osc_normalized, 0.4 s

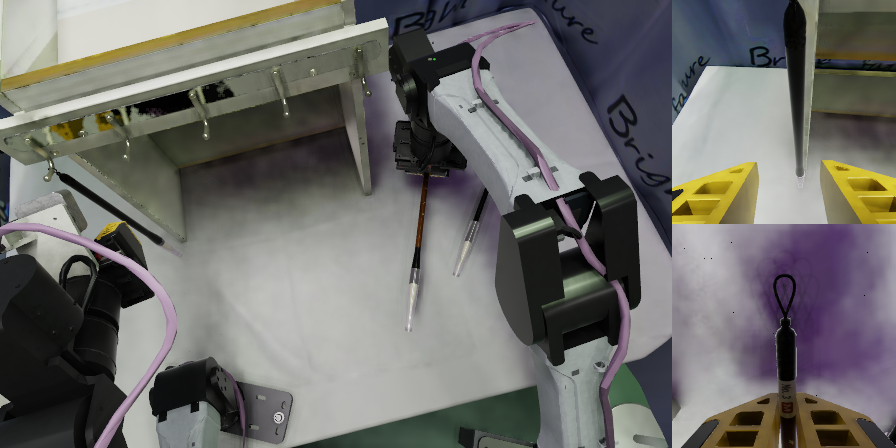R 399 -6 45, 6 -1 -100, 4 -100 1, 8. L 153 333 259, 72 51 -48, 56 -83 -4, 32. Camera 60 -6 719, 31 17 -93, 20 -97 -11

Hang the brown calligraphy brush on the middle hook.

[0.004, -0.001, 0.020, 0.013, -0.003, -0.006, 1.00, 0.000, 0.000, 0.000, 0.000, 0.000, 0.000, 0.33]
